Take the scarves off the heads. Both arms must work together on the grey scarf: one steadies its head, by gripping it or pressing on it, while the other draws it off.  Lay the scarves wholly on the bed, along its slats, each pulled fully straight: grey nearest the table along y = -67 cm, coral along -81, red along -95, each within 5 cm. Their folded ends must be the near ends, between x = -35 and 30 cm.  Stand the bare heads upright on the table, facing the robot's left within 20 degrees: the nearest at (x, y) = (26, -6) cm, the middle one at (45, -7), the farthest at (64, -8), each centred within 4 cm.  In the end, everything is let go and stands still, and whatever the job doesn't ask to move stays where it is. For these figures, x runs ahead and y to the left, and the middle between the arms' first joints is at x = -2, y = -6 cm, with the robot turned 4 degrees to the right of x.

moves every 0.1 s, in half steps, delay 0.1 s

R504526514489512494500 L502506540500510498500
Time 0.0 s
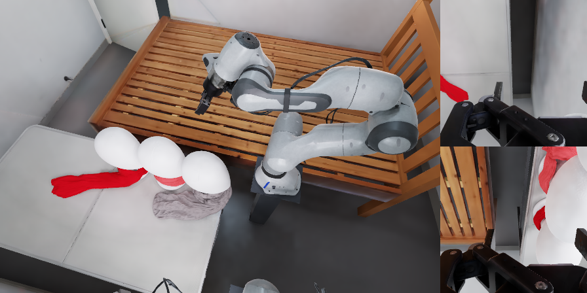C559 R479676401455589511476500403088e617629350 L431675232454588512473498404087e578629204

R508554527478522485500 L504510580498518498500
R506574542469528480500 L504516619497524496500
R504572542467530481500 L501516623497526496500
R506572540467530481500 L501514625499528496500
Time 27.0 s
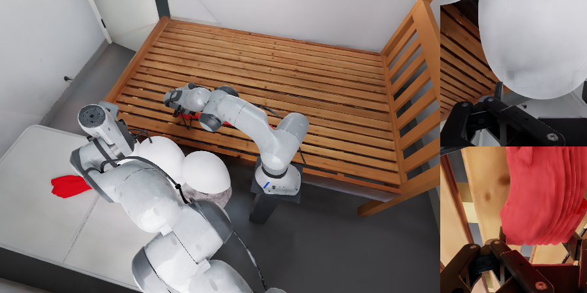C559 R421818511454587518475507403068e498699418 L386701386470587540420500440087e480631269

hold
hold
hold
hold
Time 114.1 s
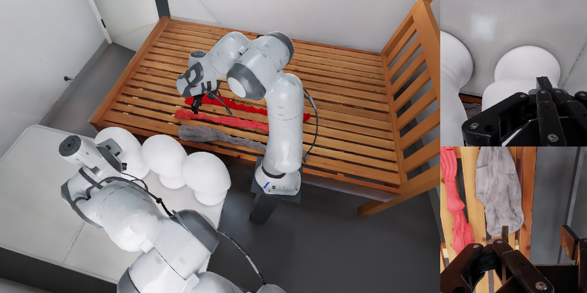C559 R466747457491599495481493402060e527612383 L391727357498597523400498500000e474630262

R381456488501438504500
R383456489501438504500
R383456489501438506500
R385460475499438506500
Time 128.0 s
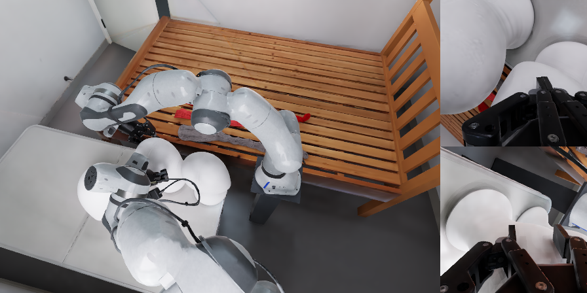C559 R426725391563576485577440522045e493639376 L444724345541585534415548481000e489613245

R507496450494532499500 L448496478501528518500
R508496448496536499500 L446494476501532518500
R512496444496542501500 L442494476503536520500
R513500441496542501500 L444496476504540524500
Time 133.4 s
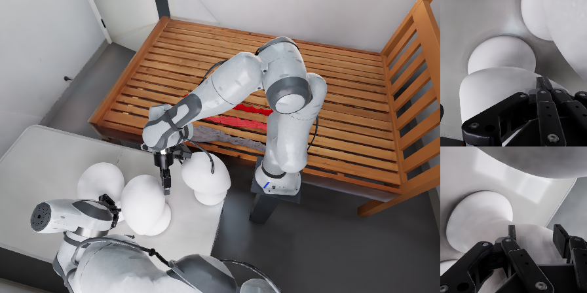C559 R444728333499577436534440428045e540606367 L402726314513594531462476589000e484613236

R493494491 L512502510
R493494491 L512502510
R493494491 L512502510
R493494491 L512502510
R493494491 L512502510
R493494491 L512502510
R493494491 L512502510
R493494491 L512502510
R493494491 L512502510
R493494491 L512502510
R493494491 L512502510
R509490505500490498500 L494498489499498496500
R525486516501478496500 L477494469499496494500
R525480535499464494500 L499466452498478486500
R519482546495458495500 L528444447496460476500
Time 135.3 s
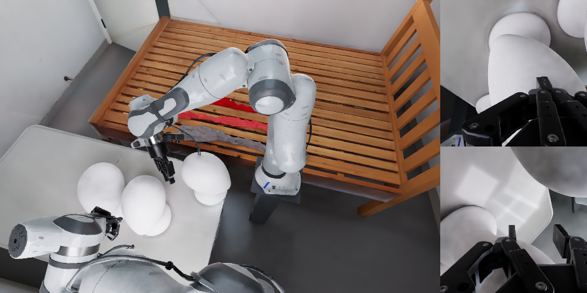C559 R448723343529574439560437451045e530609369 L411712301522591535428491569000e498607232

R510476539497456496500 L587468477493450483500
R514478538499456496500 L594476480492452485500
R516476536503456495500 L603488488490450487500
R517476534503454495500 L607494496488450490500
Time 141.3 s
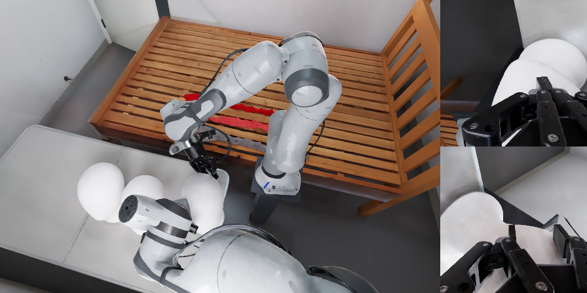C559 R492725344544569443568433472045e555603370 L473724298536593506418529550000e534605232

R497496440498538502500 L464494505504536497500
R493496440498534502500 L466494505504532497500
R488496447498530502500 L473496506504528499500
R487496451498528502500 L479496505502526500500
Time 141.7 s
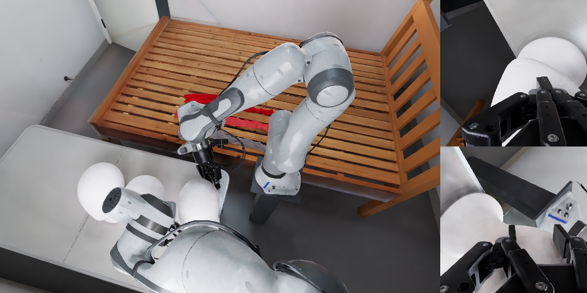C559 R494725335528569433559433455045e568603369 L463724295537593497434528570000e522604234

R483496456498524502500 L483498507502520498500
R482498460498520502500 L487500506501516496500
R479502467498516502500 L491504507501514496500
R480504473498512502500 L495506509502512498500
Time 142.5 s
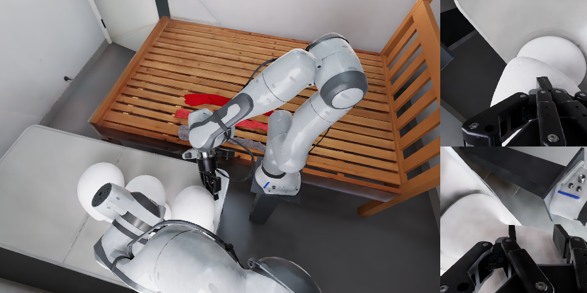C559 R492728326515569429549433445045e573604369 L454726293536593491448528581000e513604235

R487496492 L514502514
R487496492 L516500514
R487494492 L516500514
R487494492 L514500514
R487494492 L514500514
R487494492 L514500514
R487494492 L516500514
R487494492 L516500514
R487494492 L514500514
R487494492 L514500514
R487494492 L516500514
R487494492 L516500514
R487494492 L516500514
R504494514500502502505 L507500495
R522494535500504502505 L500500476
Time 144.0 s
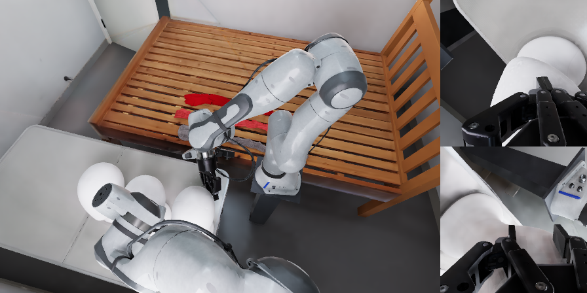C559 R492728326515569429549433445046e574604369 L455727293536593491448528581000e513604235

R515492587510516497500 L492470451
R500490619517528491500 L487442439
R482486634521532491500 L494414444
R483488628519532489500 L499408452
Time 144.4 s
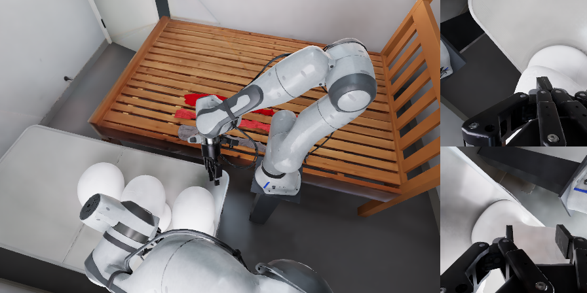C559 R492726348505576435535437430051e582606366 L452717282536593491448528581000e521604233

R485492630521534489500 L497416456
R486492632521534491500 L496428460
R494496632521534491500 L498450472
R502500631519534489500 L499460480
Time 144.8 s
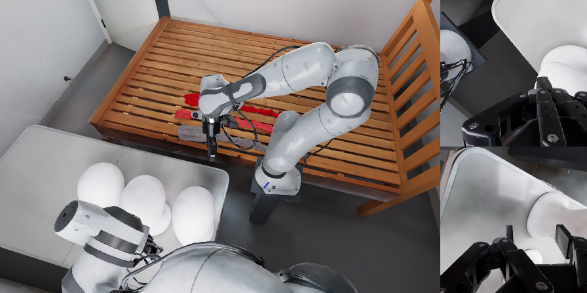C559 R489725373496584445514446417051e583606362 L451703274536593491448528581000e529604231

R514508631518536487500 L503478491
R522514630518536487500 L504494497
R539520626518536487500 L504502501
R547524620518536487500
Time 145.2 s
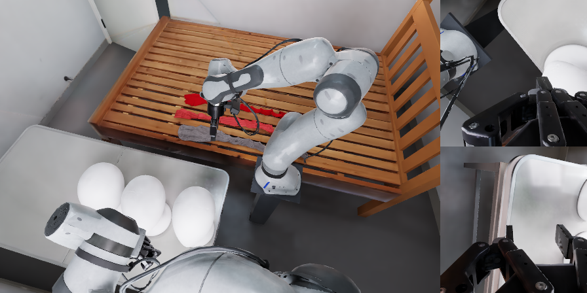C559 R494727403491592461482460410051e578605361 L451699272537593491448528580000e531604231

R560530614517534489500
R565534609515534490500
R575538606513534490500
R576540602514532488500
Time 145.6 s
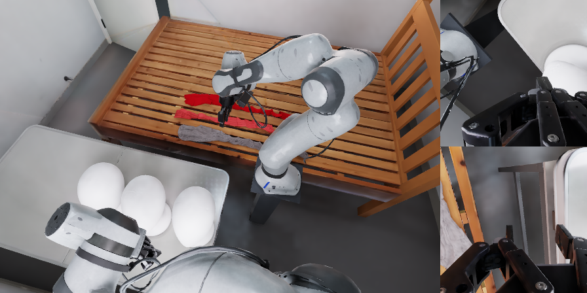C559 R506733424489596472458470414051e573604362 L451699272536593491448528581000e531604231

R578540599514532488500
R578540599513534490500
R583540597511534490500
R587542594511532490500
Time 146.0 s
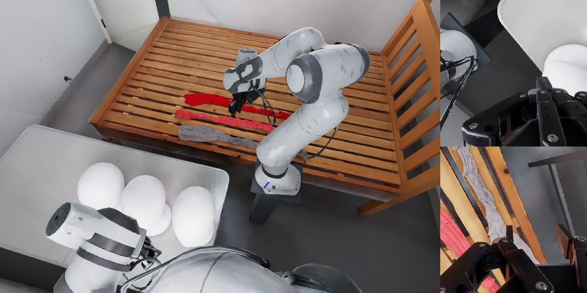C559 R525742447491599485433483428051e566603371 L451699272536593491448528581000e532604231

R588544590511530490500
R592544585511530490500
R597544580509532491500
R599544576507530493500
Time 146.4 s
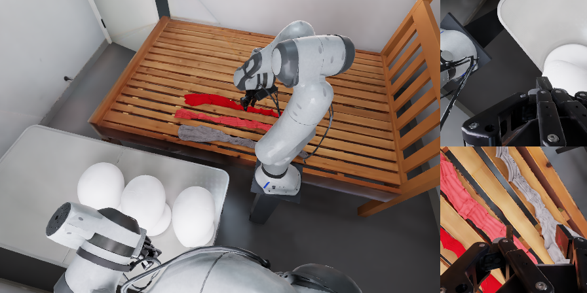C559 R545751464496600494417493445051e559605385 L451699272536593491448528581000e532604231

R602546572505530495500
R604546569505528495500
R606546561503528495500
R608546556504528497500
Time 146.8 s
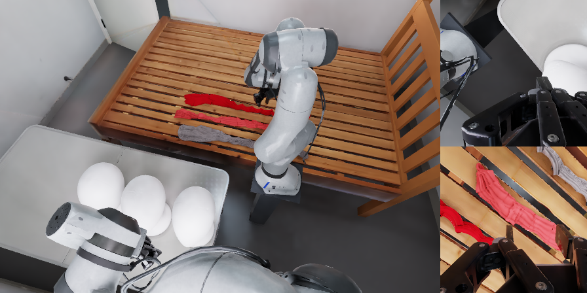C559 R567761478499600498406499465051e555611401 L451699272536593491448528581000e532604231

R613548552504526499500
R612548548502524500500
R612550542500524500500
R612548542500524500500
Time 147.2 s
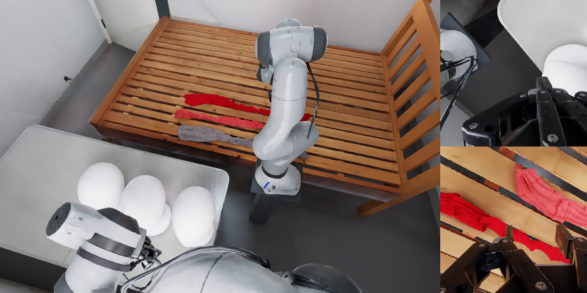C559 R592771487500600499401500484051e557621417 L451699272536593491448528581000e532604231

R613548539500524502500
R615548539500524502500
R615548539500522502500
R613550539500522500500
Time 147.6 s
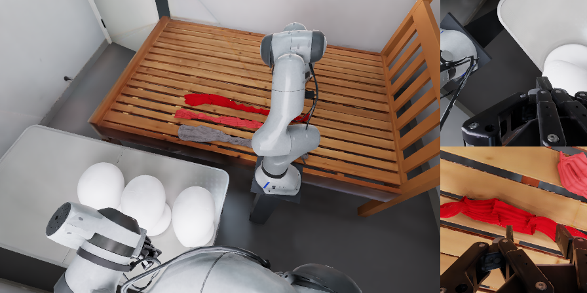C559 R614779493500600499400500500051e563632429 L451699272536593491448528581000e532604231

R603546537502522502500
R596542536502520502500e558566534
R573530527500516502500
R556524522500512500500
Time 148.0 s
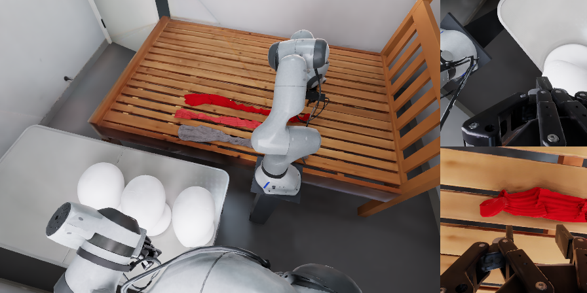C559 R638789499500600500401500517051e574645437 L451699272536593491448528581000e532604231

R522512513
R503504506
hold
hold
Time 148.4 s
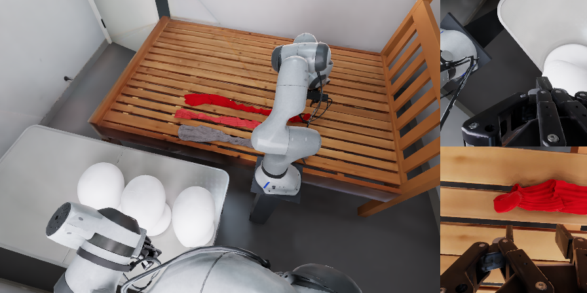C559 R641790501500600500402500519051e577649439 L451699272536593491448528581000e532604231

hold
hold
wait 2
R500500500500500500460
R500500500500500500460
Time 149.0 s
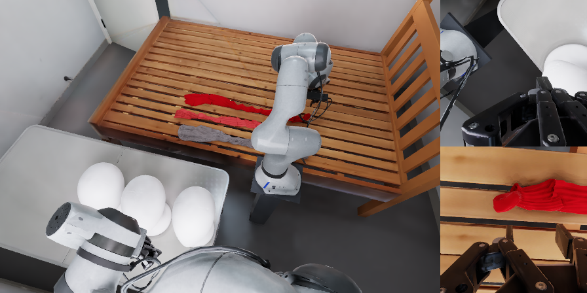C559 R640790501500600500402500520047e577649439 L451699272536593491448528581000e532604231

R500500500500500500460
R500500500500500500463
R500500500500500500474
R500500500500500500484
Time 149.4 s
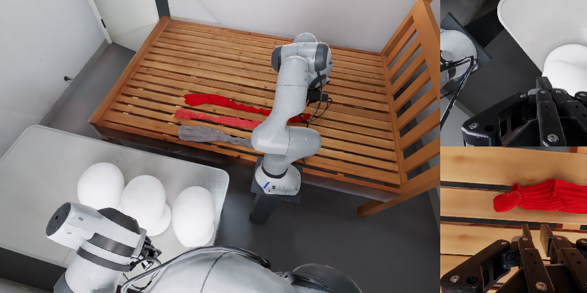C559 R640790501500600500402500520007e577649439 L451699272536593491448528581000e532604231

R500500500500500500494
hold
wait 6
R485518484
R469536466
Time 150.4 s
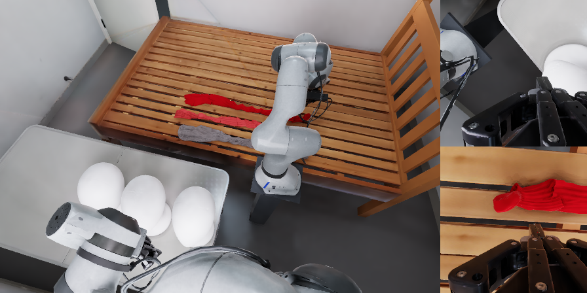C559 R640791501500600500402500520000e576649439 L451699272536593491448528581000e532604231

R462548461
R467546467
R483548482
R497554490
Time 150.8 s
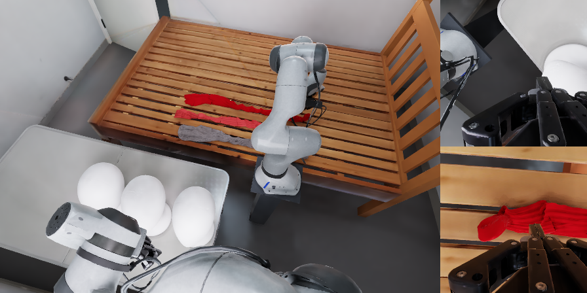C559 R633801493500600499402501520000e576652440 L451699272536593491448528581000e532604231

R510554500
R517548504
R529526506
R537510506
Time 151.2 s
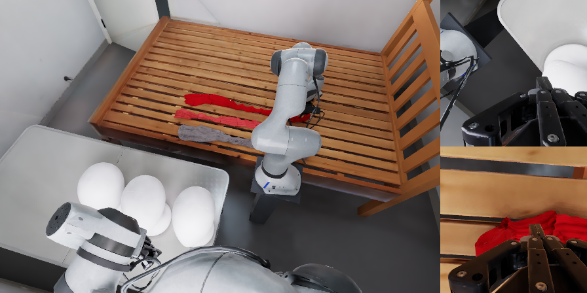C559 R635809492501600499402501520000e579657442 L451699272536593491448528581000e532604231

R542502508
R541504504
R541508504
R539506504
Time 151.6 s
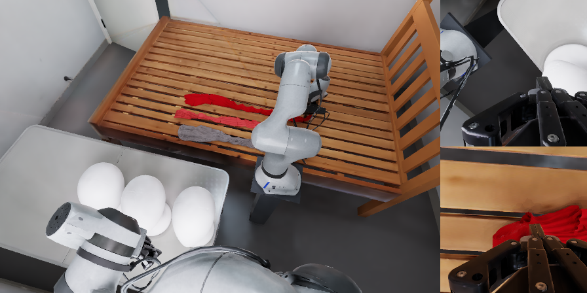C559 R644810493500600500402500520000e583661442 L451699272536593491448528581000e532604231

R534506513
R529508520
R520510525
R516512526
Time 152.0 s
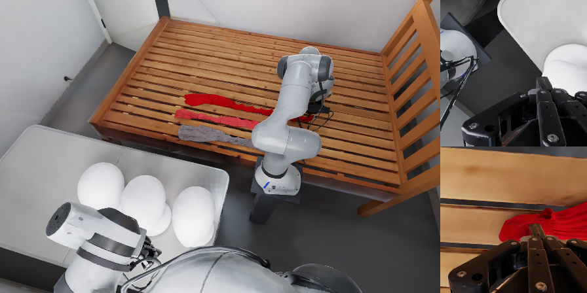C559 R651811496500600500402500520000e586666442 L451699272536593491448528581000e532604231

R514514524
R513518522
R513520520
R511520521
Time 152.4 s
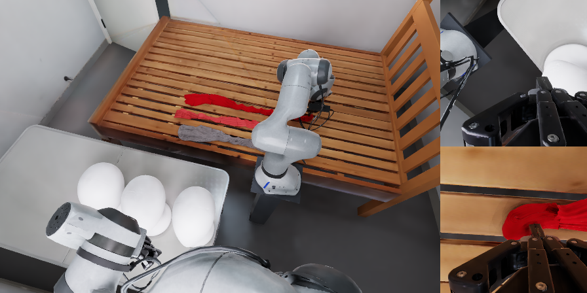C559 R653814501500600500402500520000e587670443 L451699272536593491448528581000e532604231

R506494515
R502468510
R487436506
R474424504
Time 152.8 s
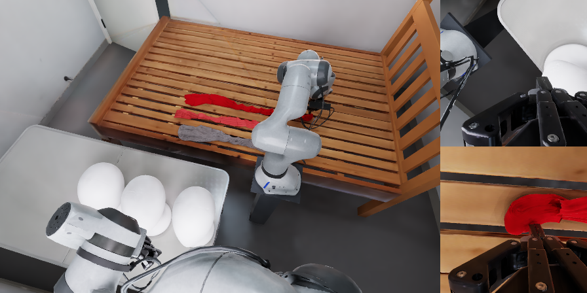C559 R654811504500600501402500519000e587670442 L451699272536593491448528581000e532604231

R460418500
R455416499
R453414499
R456416501
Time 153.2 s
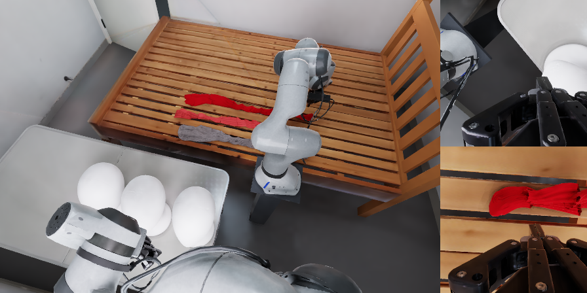C559 R645793505500600501402500519000e580655440 L451699272536593491448528581000e532604231

R465434499
R475452498e487458480
R489480496e500480490
R499496496
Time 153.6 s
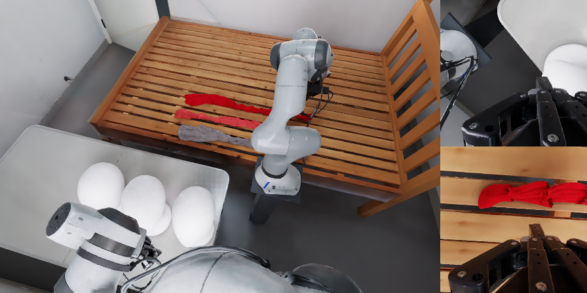C559 R638780505500600500402500520000e574644437 L451699272536593491448528581000e532604231

R504504499
R502502502
hold
hold
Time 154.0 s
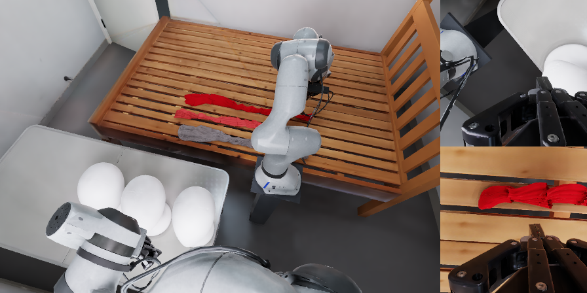C559 R639780505500600500402500520000e575644436 L451699272536593491448528581000e532604231

hold
hold
hold
hold
